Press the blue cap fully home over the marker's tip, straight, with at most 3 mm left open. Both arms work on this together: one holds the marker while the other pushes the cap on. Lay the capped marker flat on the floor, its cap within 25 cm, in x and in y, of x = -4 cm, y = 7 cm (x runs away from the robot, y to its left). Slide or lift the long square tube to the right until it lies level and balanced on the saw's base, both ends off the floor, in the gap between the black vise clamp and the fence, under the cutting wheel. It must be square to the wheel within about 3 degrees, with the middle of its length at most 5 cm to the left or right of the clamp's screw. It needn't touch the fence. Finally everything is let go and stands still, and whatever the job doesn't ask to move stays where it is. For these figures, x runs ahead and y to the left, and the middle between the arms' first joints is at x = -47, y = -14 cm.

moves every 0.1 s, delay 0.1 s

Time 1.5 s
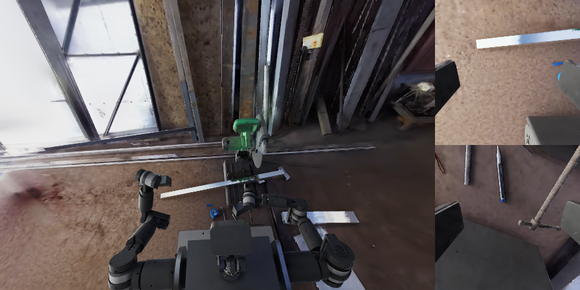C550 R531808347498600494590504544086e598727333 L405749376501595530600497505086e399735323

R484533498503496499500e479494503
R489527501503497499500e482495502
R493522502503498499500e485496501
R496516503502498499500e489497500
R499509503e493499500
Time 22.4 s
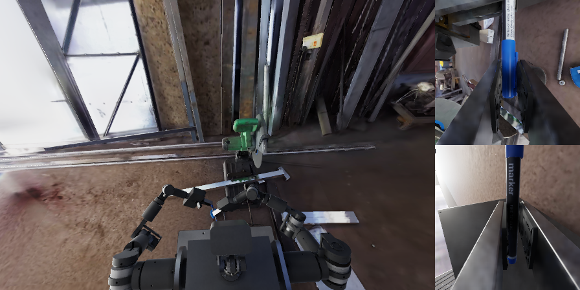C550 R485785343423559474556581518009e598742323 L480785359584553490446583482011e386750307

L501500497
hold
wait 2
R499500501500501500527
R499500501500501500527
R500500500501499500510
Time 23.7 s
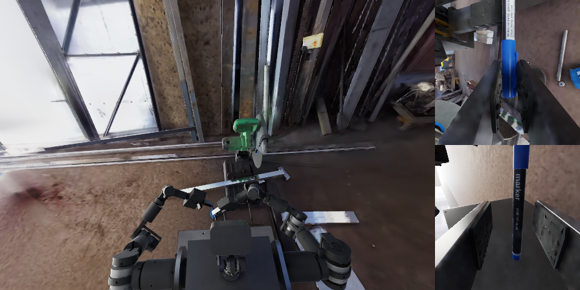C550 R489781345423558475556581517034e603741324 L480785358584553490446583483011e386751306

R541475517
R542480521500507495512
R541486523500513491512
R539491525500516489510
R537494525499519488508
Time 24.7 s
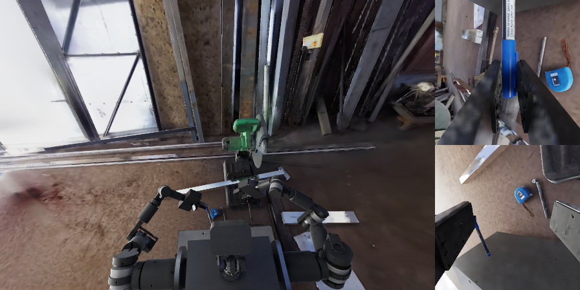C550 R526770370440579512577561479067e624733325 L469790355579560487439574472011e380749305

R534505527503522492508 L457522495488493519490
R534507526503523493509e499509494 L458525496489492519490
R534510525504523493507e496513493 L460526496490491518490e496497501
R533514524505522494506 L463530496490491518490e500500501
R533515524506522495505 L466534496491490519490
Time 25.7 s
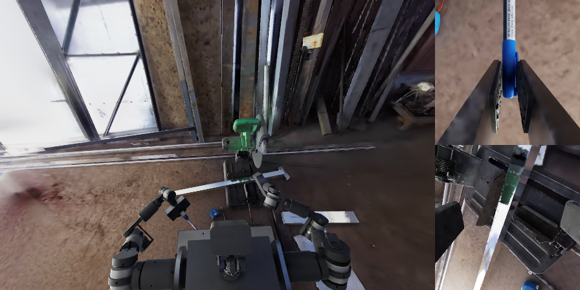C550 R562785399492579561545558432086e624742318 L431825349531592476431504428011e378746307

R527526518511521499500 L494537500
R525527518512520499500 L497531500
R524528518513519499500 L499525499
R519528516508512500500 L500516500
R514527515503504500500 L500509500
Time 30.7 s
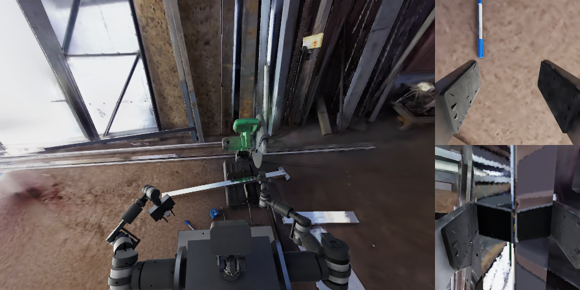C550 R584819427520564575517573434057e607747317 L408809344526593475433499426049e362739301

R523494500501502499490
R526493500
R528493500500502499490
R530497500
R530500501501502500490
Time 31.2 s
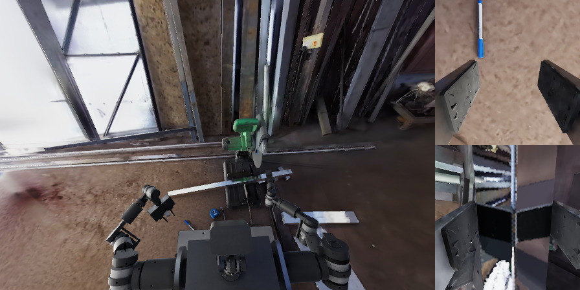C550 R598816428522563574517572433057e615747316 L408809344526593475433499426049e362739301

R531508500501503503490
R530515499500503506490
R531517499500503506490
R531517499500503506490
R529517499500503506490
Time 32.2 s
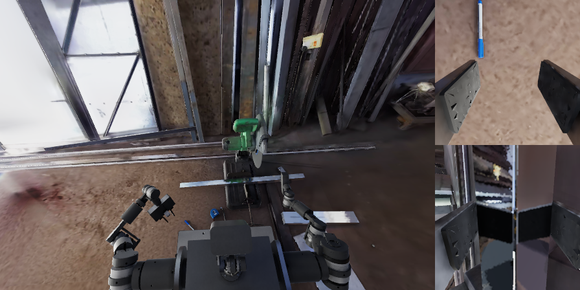C550 R627828429518566573504574433057e623746313 L408809344526593475433499426049e362739301

R512500499
R510499500
R506502500500501502490
R502505500
R501503500
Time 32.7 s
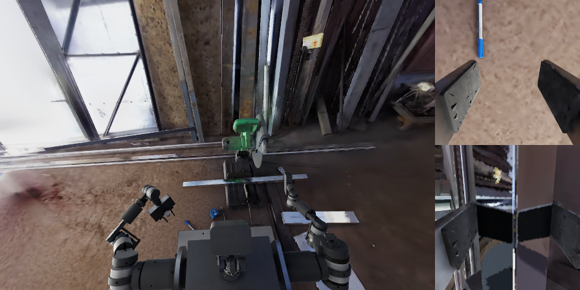C550 R632829429518566573503574433057e624746312 L408809344526593475433499426049e362739301

hold
hold
hold
R500500500500501501525
R500500500500501501525
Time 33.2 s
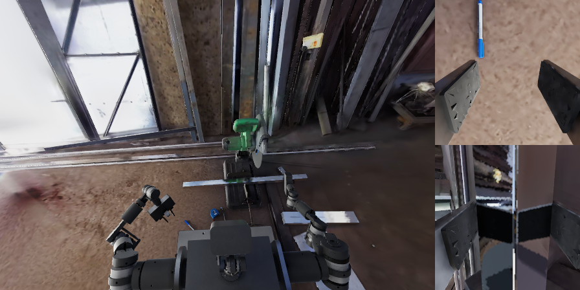C550 R632830429518566573502574433064e624746313 L408809344526593475433499426049e362739301

R500500501500499499508
hold
hold
hold
R499497497
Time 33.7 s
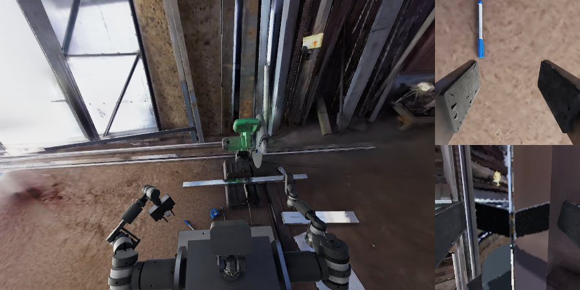C550 R633830429519566573501574433081e624746312 L408809344526593475433499426049e362739301

R498495494
R498490490
R498488486
R495484481
R495481477
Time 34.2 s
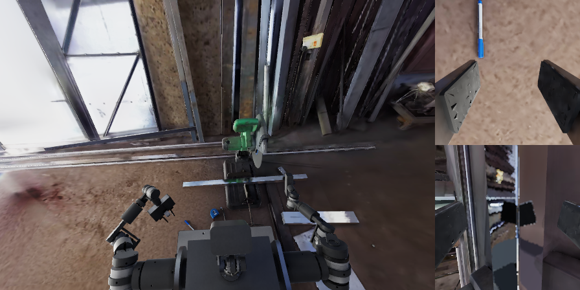C550 R630823423518565573502574433081e634745307 L408809344526593475433499426049e362739301

R496479475
R495477474
R495480476
R496483479
R497487485
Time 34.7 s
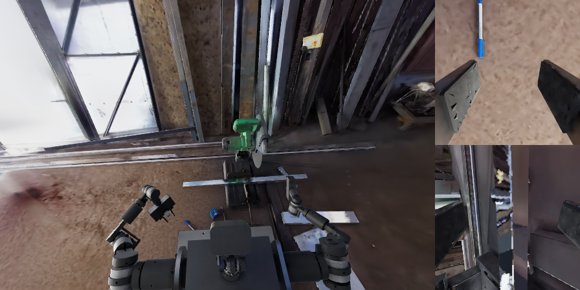C550 R627812411518566573501574433081e644743298 L408809344526593475433499426049e362739301

R499492491
R500497496
hold
hold
hold
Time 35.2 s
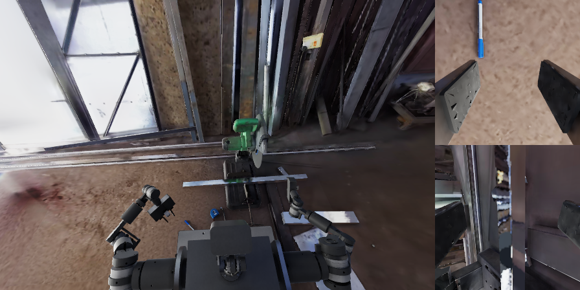C550 R627809407518566573501574433081e647742295 L408809344526593475433499426049e362739301

hold
hold
hold
hold
hold
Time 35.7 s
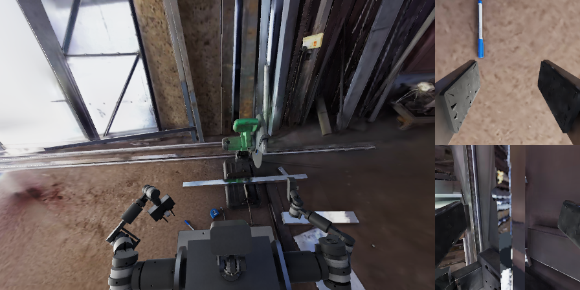C550 R627809407518566573501574433081e647742295 L408809344526593475433499426049e362739301

hold
hold
hold
hold
hold
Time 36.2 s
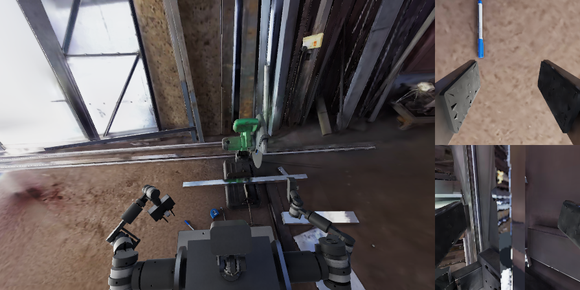C550 R627809407518566573501574433081e647742295 L408809344526593475433499426049e362739301

done
